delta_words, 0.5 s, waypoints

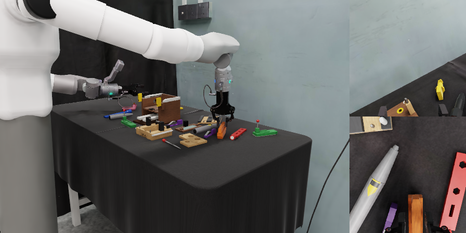R 181 310 1066, 6 98 20, 95 0 -31, 26. L -160 251 1450, 90 10 41, 37 32 -87, 70. Camera 360, 0 26 97, 100 1 0

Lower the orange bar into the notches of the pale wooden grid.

R right 1 down 10 away 1 tipright 1 close 26
